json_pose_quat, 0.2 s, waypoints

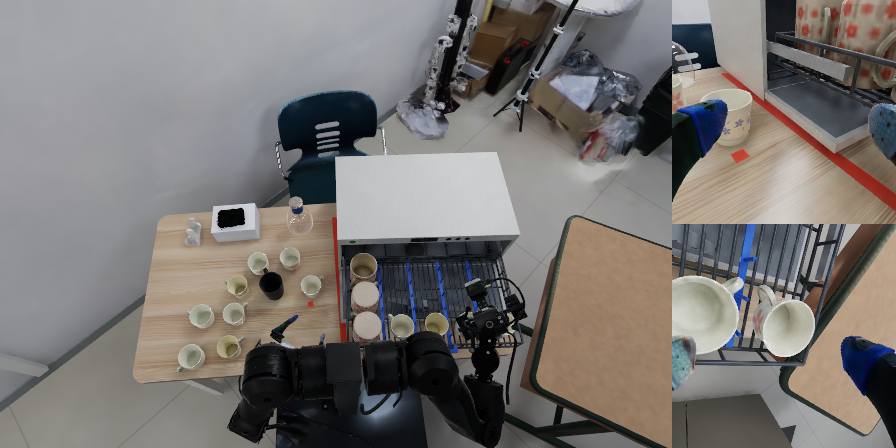R 153 -396 224, 35 -37 -86, 20 -87 45, 91. L 187 97 115, 78 -61 14, -62 -78 0, 91. Camera -129 16 1263, 50 -2 -87, -7 -100 -2
{"right": {"position": [0.153, -0.396, 0.224], "rotation": [0.216, 0.955, 0.138, 0.150], "gripper": 0.091}, "left": {"position": [0.187, 0.097, 0.115], "rotation": [0.248, 0.619, -0.215, 0.713], "gripper": 0.091}}

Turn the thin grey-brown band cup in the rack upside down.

{"right": {"position": [0.137, -0.388, 0.218], "rotation": [0.103, 0.986, 0.062, 0.115]}}
